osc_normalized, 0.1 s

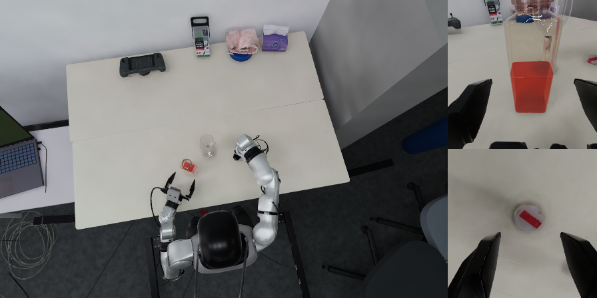R 330 -137 66, 0 -1 -100, -43 90 -1, 55. L 265 118 88, 84 -52 -14, -52 -85 0, 80. Camera 79 -16 1238, 24 -4 -97, -17 -99 0

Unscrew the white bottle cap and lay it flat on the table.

[-0.001, 0.000, 0.016, 0.000, 0.000, 0.000, -0.35, -0.017, 0.010, 0.006, 0.000, 0.000, 0.000, -0.98]
